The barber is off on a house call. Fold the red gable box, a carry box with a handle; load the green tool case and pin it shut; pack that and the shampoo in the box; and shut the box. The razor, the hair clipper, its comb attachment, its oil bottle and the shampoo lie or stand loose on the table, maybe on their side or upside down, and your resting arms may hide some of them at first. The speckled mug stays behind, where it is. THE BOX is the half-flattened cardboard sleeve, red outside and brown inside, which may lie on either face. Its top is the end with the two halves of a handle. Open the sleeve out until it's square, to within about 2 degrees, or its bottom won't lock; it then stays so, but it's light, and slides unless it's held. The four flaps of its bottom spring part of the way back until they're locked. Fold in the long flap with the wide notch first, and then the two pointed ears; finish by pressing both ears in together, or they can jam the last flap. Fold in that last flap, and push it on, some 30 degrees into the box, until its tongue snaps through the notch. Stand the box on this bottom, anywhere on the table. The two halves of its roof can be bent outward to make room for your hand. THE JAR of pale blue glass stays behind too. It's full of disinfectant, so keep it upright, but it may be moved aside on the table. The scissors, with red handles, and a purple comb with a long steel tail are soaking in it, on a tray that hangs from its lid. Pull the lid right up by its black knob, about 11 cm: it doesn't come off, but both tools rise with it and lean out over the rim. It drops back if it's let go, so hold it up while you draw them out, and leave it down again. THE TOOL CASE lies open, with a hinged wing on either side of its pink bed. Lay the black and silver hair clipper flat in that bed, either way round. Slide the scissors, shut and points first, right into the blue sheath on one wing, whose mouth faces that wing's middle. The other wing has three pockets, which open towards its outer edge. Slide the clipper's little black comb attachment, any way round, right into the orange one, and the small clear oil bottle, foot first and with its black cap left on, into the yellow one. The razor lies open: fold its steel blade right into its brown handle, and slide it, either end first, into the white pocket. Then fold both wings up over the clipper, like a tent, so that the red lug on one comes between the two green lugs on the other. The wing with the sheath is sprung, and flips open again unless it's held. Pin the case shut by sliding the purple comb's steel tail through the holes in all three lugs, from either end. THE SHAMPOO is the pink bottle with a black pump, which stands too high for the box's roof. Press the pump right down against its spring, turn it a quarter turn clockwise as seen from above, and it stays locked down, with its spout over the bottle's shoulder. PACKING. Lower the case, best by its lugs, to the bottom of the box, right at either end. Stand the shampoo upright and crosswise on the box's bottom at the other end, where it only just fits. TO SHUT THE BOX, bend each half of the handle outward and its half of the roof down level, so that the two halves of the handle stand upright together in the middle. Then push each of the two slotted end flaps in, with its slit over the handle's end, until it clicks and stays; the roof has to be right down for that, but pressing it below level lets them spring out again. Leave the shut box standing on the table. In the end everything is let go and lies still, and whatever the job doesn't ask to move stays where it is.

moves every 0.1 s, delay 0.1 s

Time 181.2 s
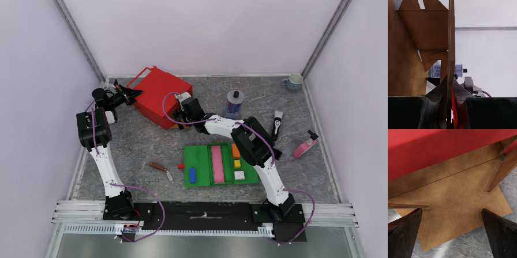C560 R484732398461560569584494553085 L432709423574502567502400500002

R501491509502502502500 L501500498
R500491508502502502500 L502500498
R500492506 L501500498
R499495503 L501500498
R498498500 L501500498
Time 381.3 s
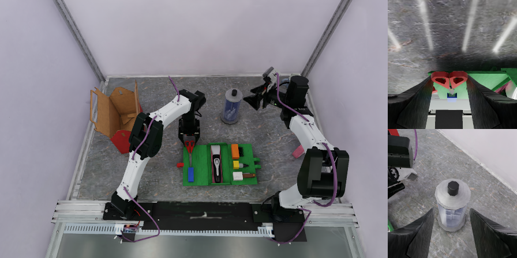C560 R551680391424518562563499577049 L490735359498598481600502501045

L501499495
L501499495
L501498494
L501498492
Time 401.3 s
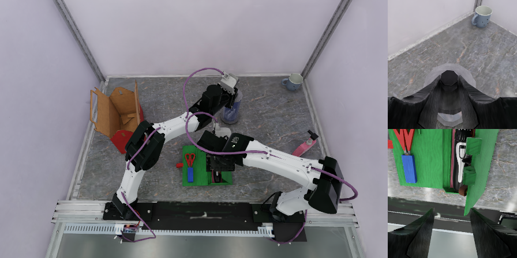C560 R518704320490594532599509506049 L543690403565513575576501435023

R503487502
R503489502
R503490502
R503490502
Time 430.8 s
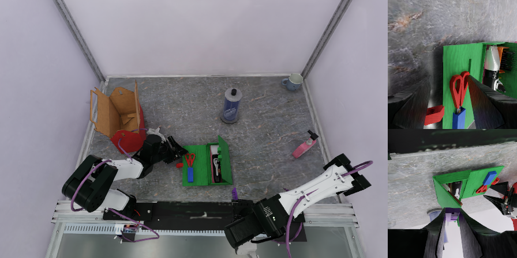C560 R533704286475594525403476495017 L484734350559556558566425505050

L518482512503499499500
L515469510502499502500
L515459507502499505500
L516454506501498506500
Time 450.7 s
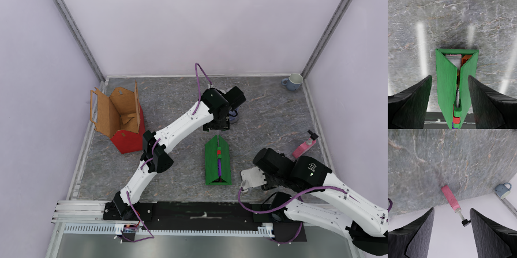C560 R572693316496589546481454587051 L517702363497591542600502502050

R520500507503527506500 L497497498
R518500508504526507500 L497500498
R515500509504524507500 L500499484504501502500
R511500510504521507500 L502498470509502502500
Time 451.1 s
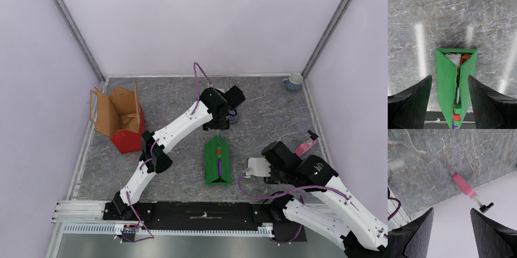C560 R579692317504587548508451587052 L517701362497591541600502503050

R508500509503518507500 L505493463513502501500
R506501510503517507506 L513485461518503497493
R506500510504517507506 L516483467521502496493
R505500511504516507505 L512490472520500498495
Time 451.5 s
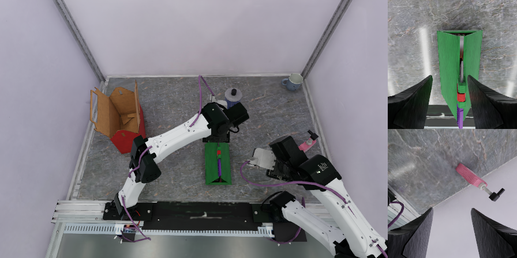C560 R583692318509586550527450582057 L517698346499587550600503497044

R505499512504516507500 L510493473521499499500
R506499512505517508500 L510494471521499500500
R505499513505516508500 L507493471520498500500
R507498515506519509500 L506492484516498499500
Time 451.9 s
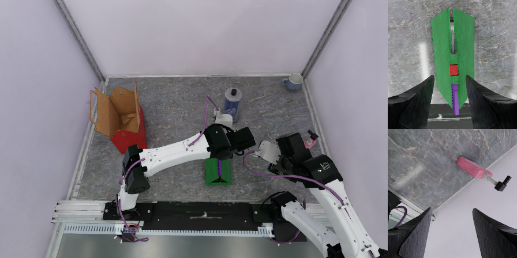C560 R587692319513585551544449574058 L520697334502578563600503493044

R508498516506521509500 L502494498512496500500
R510498518507523510506 L498497509508496501500
R510497519508524510506 L497499511506496501500
R511495521509525510506 L497500510505497502500
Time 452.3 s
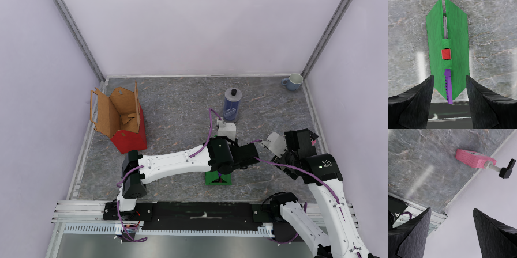C560 R591692321519584550563450560063 L522695330504574567600501494044

R511494521510525510500 L497500509505498502500
R511493523511525510500 L497501508504498502500
R512491523512525510500 L498502505503499502500
R512489524514525510500 L499503503
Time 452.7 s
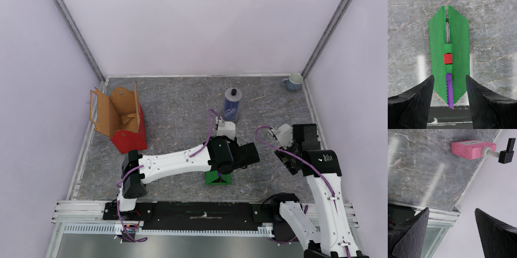C560 R595692324525584549579453539065 L521694332502571570600501496044

R513489525514526510500 L500504501
R513489526515526510506 L501504500
R513489527515526509506 L501504499
R513489527515526509506 L501503499
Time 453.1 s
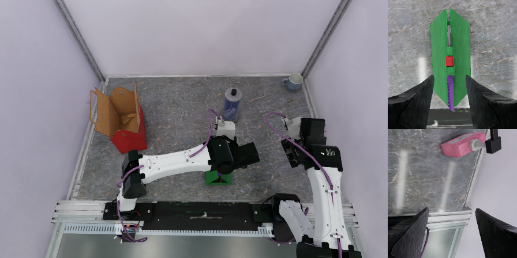C560 R599692327531582549590458513070 L521694333501570571600502496044

R514489527515527508500 L501503499
R515488528516528507500 L501503499
R517488528516528507500 L501503499
R518487528517528506500 L501503499
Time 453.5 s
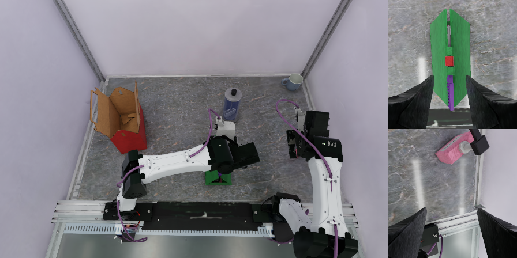C560 R602692332535581547593466488072 L521694333501570571600502496044

R519486528517529505500 L501503499
R518487529517529504500
R518487530516529504500
R519487530517530504500
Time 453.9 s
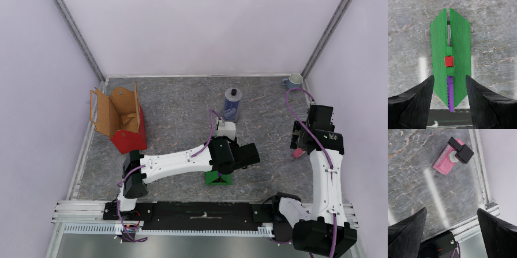C560 R605691338541579545589475463072 L521695333501571571600503496044

R520486530517531504500
R519486529517529503500
R518487527516526502500
R516488525515523501500
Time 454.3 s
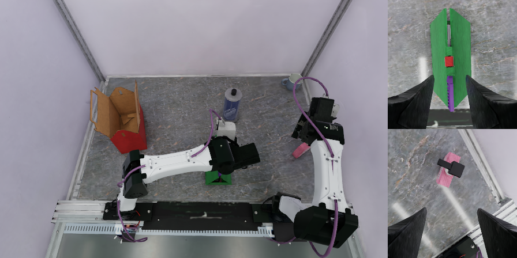C560 R609690344548577542578485439072 L521695333501571571600503496044

R514489519512517499500
R513489518510515499500
R512488517509513498500
R512488518509514498500
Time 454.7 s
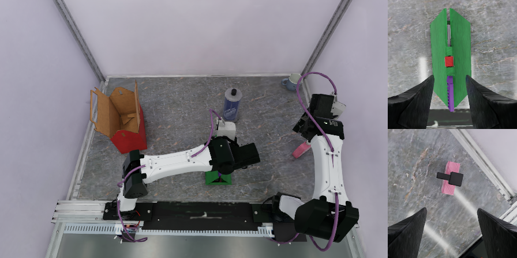C560 R610690347551576540570491429072 L521695333501571571600503496044

R512490518509514498500
R512490518509514499500
R512491515508511498500
R510490513507508498500
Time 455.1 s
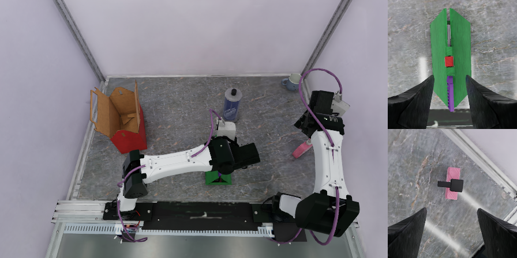C560 R612689349554575538562495422072 L521695333501571571600503496044

R509491510506505497500
R508491509505504497500
R508491509504503496500
R508491508504503496500
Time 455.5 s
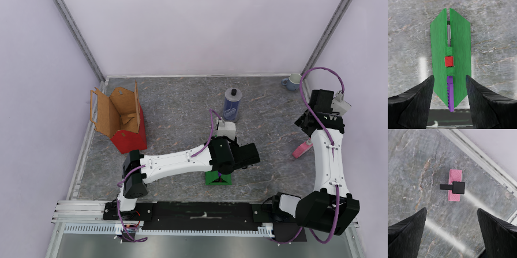C560 R612689350555574538560497420072 L521695333501571571600503496044

R507492508503502497500
R505495506502502498500
R503498503
hold
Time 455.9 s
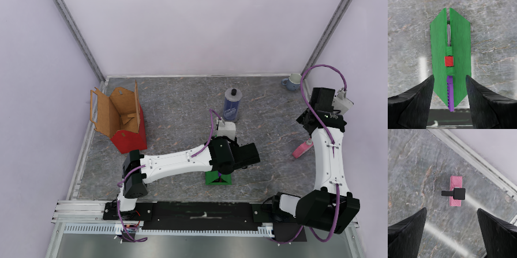C560 R614687352558571539558498419072 L521695333501571571600503496044

hold
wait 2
R504511501 L499508505500498500500
R507519503 L499515509
R509526504 L499520511500496500500
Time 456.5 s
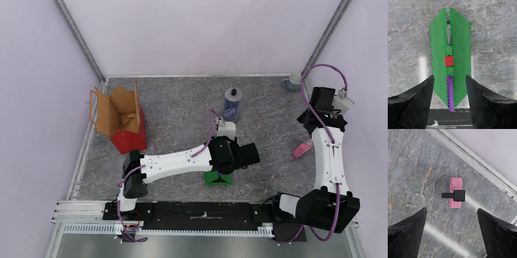C560 R615687353559570540557499418072 L521696333501571571600502497044

R506527502 L499521511500496500500
R504525503498498501500 L501518509
R502521505498497501500 L502517508
R501521504498497501500 L502518507
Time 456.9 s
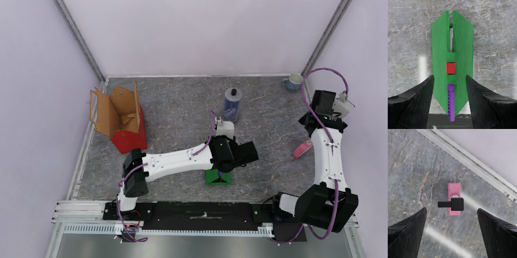C560 R618692354560570538555498416072 L521700336499571571600503499044

R500519503498497501500 L501515506
R499519501498497502500 L502514506
R499518501498497502500 L501514506
R499519501497497502500 L501515506
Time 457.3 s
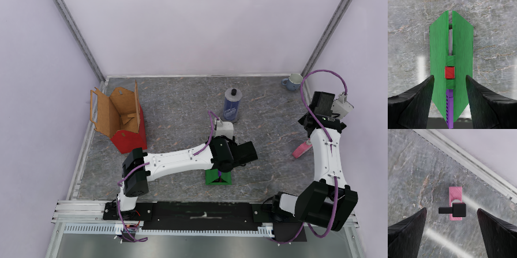C560 R619694355561569539555499416072 L521702337499571571600501500044

R499521501497496502500 L500516506
R498520500496496502500 L500515505
R497517499497496502500 L500513504
R496513499497496502500 L499511503
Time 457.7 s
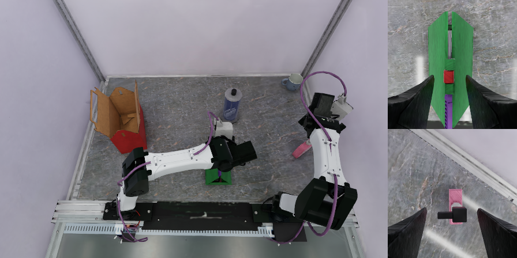C560 R620697355561569538554498416072 L521704338499571571600501501044

R495512498497496502500 L499509503
R495512497497496503500 L499509502
R495513497497496503500 L499508502
R495511497497497503500 L498508502
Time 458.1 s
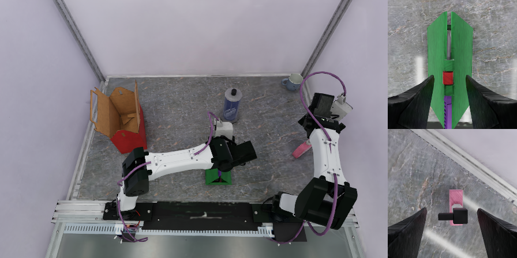C560 R620698355560570539556498417072 L521704338499571571600500501044

R497507499498498502483 L498508502
R498502500499499501483 L499506501
R499501500499499500487 L500503501
hold
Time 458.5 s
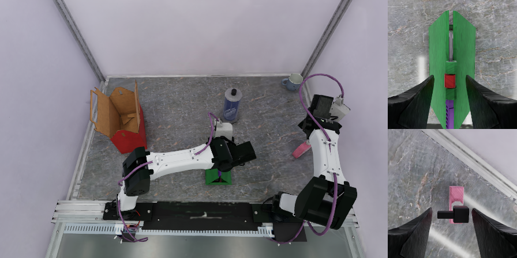C560 R619700355558571539557498418056 L521706338498571571600502500044

hold
hold
hold
R500500499500501500481
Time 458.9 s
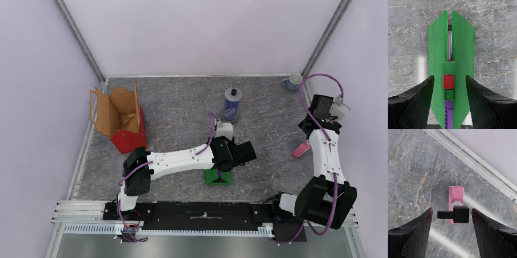C560 R619700355558572539558497418056 L521706339498571571600502500044

R500500499500501500481
R500500499500501500486
R500500499500501500494
R500500499500501500494
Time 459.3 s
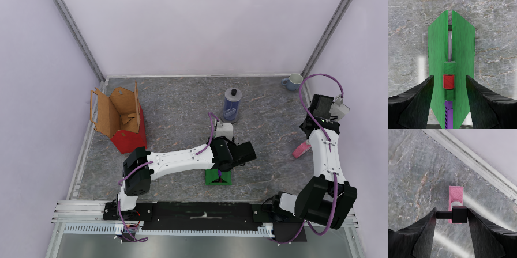C560 R619700355558572539558497418043 L521707339498571571600502500044

R501500499500501500494
R501500499500501500475 L500499500500500500477
L500499500500500500477
L500499500500500500483
hold
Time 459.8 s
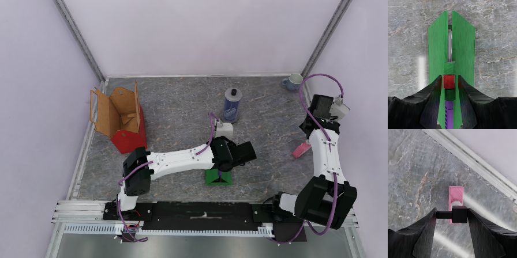C560 R619700355558572539558497418043 L521707339498571571600502500021

hold
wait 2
L500499500500500500479
L500499500500500500479
L499499500500500501488
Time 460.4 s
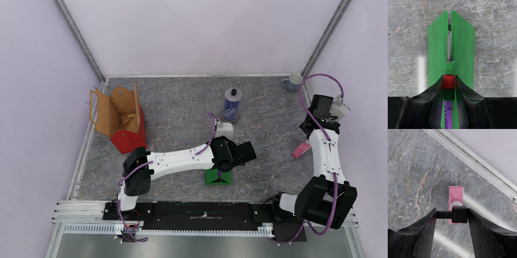C560 R619700355558571539557497418043 L521707338499571571600502500014

L499499500500500501487
L499499500500500501487
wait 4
R499490497503499499490 L499495500
R498481495507500498490 L499491500
R497472493510499496490 L499483500
R497464492514500495490 L498475500
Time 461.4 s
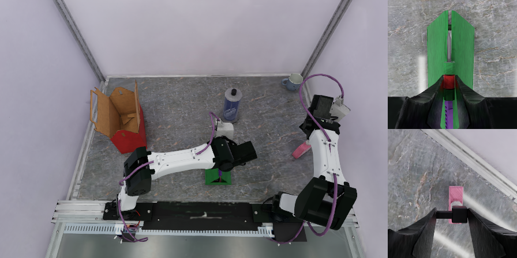C560 R618698354559571539557498418043 L521706338498572570600503500014

R499459493516500495490 L499462500
R500460494516500495490 L501449502502499497490
R499464495514500495490 L500440505505501495490
R497467497513499496490 L495438507506503495490
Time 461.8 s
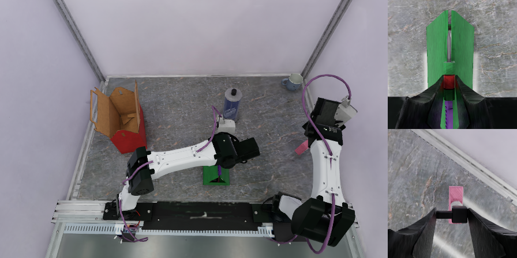C560 R618688351561563548557506418043 L521697338497573568600505499014

R498474499510499496490 L490452506506504497490
R494476501509498496490 L483451508507506498490
R488476502509497497490 L480444510509509496490
R484475503509496496490 L480434511510511492490
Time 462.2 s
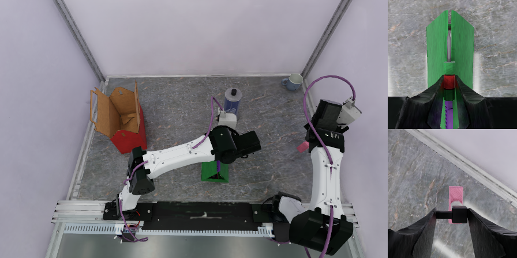C560 R616685349562560551558509419043 L519691339497573568599510494014

R476477504508494497490 L478424512512512490490
R471479505506493497490 L478424512513513489490
R468483506504493498490 L482432512512513490490
R467484507503493498490 L484437511512512491490
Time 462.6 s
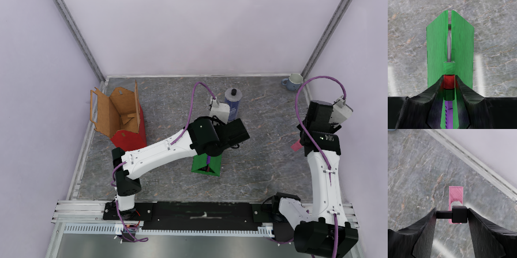C560 R606684350557559557566509425043 L511674341507569572598508483014

R468481507504494498490 L485440511512511491490
R470479508505495498490 L486440510512510490490
R469480508505495498490 L483434508513508487490
R469481508504495498490 L479428507515507485490
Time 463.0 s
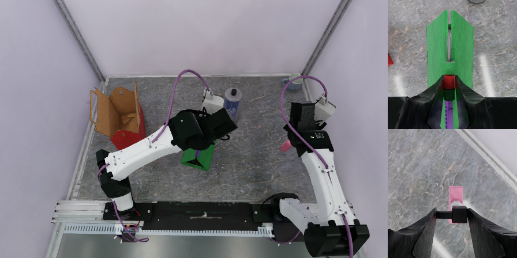C560 R595683351551560561573506432043 L505667343512568572596512473014

R469482507504495499490 L477427506515505484490
R469483508504495499490 L474427505516504484490
R469483507504496499490 L473428505516503485490
R469484507504496499490 L474432504515503486490
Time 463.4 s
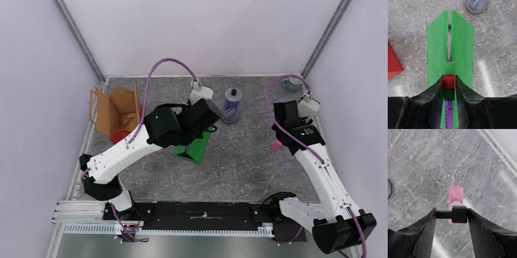C560 R583683352546561564579504439043 L497654343519562576595509469014

R468483508503495500490 L470435504514501487490
R467484508503495500490 L466438504514500487490
R469484507503495500490 L466442504514499487490
R468485507503495500490 L461446503513497487490
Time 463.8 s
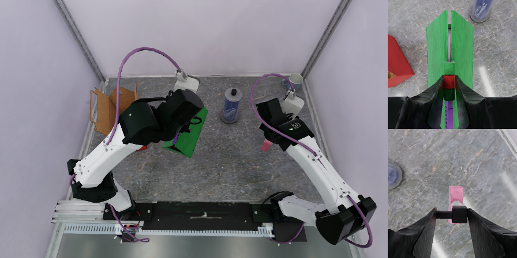C560 R571683354540563566585502447043 L488643344520557579594510469014

R468485507503495500490 L459448503513495487490
R469485507503495500490 L459451504513494486490
R466485508503494500490 L457456505513492487490
R465485508503493500490 L456459505513491488490
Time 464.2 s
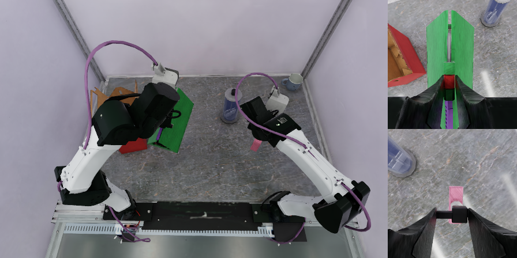C560 R560683355535565568589501454043 L475637345517554582596510474014

R467485508503494500490 L460462505512491488490
R465486508503493500490 L460467507512489489490
R464486507502493500490 L460470508511487489490
R467486507502493500490 L465471508512487489490
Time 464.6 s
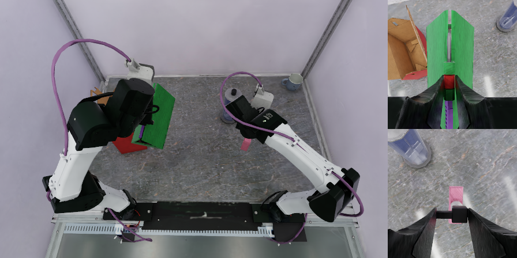C560 R549683357529567569593499462043 L460634346507552585599510486014

R465486507502493500490 L463474508512486490490
R464487507501492500490 L462475509512486491490
R465487506501492501490 L464476510512486491490
R462488506501491501490 L463478511512486492490
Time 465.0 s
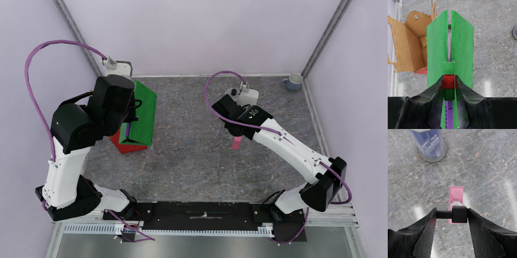C560 R538682359524567570595497470043 L446632347493551586600509502014

R460489505500491501490 L464479512511487493490
R463489504500491502490 L470480513511489493490
R458490505499489502490 L472479516512492493490
R457491504498488502490 L476480518513495494490
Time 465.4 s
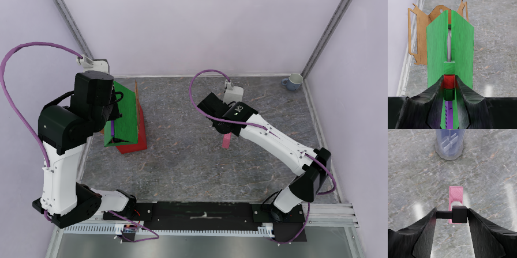C560 R527682360519568570597497477043 L432633347480553582598510518014

R462489503498489501490 L483479518514498493490
R458493503498488501490 L485477524515501494490
R458498501497487501490 L489475531516504494490
R467498501498490501490 L495473531517505494490
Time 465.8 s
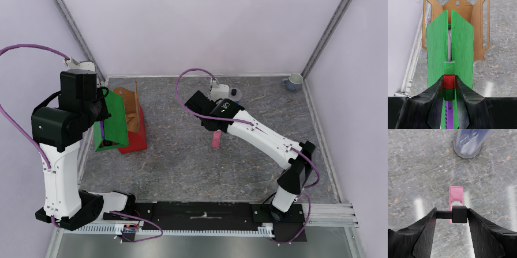C560 R515682362513570570599496485043 L423637348476559577597508524014

R476502500499492501490 L498476538517505495490
R486505499500494502490 L502479545515507496490
R490509500501495502490 L502484554514506496490
R491517500502496503490 L499486559513504497490
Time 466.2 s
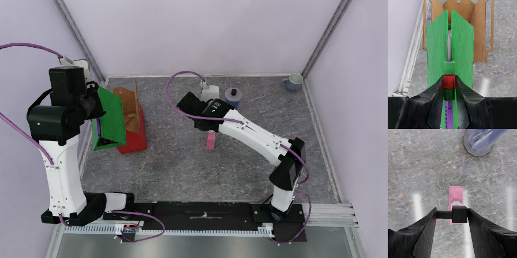C560 R511687362511572568599494490043 L420640352478563574597506524014

R492520500502496503490 L500485560513504497490
R491518501503496504490 L500484558514504497490
R490503502504496506490 L499483556514504497490
R489491502505496507490 L498480555515503498490
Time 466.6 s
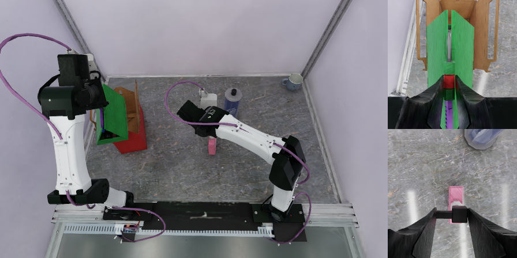C560 R511699361514574566599490490043 L418648363480571567597506523014

R490486502505497507490 L498479553516503498490
R491487501505497507490 L498481552516503498490
R494491500504497505490 L498485551514503498490
R495492499504497505490 L497487550513503498490
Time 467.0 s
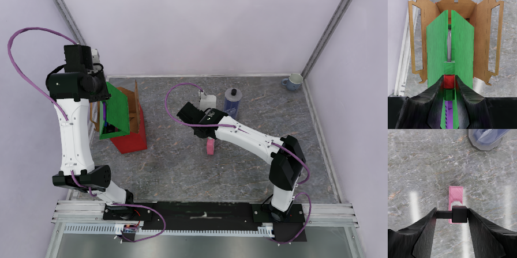C560 R510700362512573567599492491043 L417654372482576563597505522014

R494492499503497505490 L499480542515502499490
R494495500503497505490 L501475532517502499490
R493497500503497504490 L502468524519502500490
R493499500503497504490 L503464521520502500490
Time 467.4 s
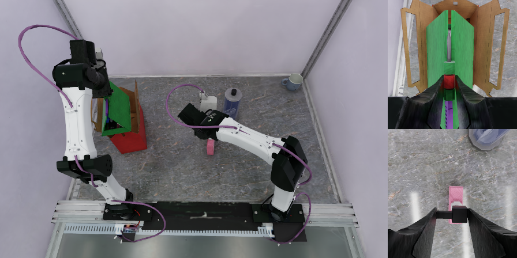C560 R511701362511573568599493491043 L416658378483579559597504522014

R493496500503497504490 L502463520520502500490
R493494500503497504490 L502464520520502500490
R493491501503497504490 L502467520519502500490
R493491501503498504490 L501472519517502501490
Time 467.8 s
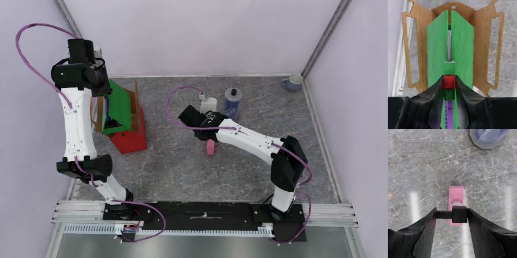C560 R510702362511572568599493491043 L416655379484576563598503521014

R493491501503498504490 L500475515515501501490
R493491501503498505490 L500479512512500501490
R494491501502498504490 L499485511509500501490
R494493501502499504490 L499492510506500500490
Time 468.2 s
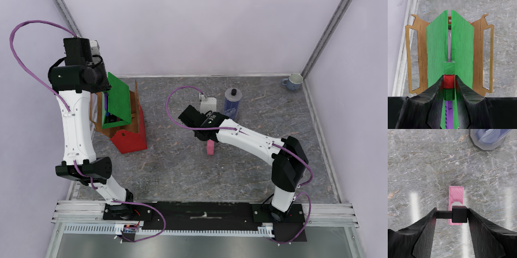C560 R510701362510572569600494492043 L417649381484569571598501521014

R494496501501499503490 L499497509503500500490
R495499500 L500500507
R496500500 L500502504
R499501499499500500505 L500503502
